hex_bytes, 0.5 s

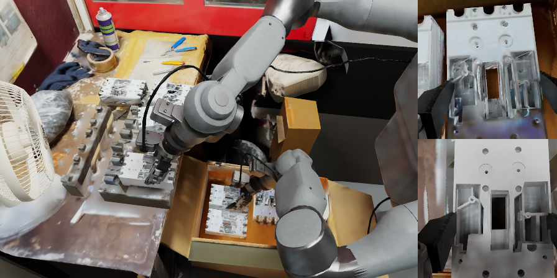R -148 659 382, -48 88 7, 14 0 99, 74. L 71 951 442, -53 85 7, 13 0 99, 74. Camera 990, 0 81 59, 100 0 0

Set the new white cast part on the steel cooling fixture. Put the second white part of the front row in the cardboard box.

7D37D9859800800800AAC7D080583D7FF8017FFAA4
